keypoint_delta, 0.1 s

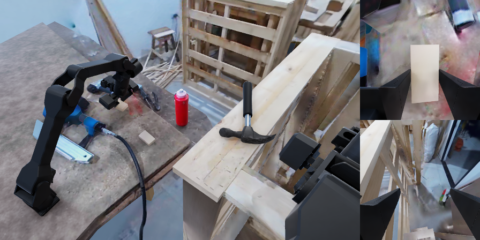R 308 337 199, 63 56 53, 65 -1 -76, 86. L -289 601 713, -35 92 18, 54 4 84, 42. Camera 651, 0 71 71, 100 0 0

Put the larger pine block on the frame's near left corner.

R500500500500500500500500500 L521464441523497511504498538
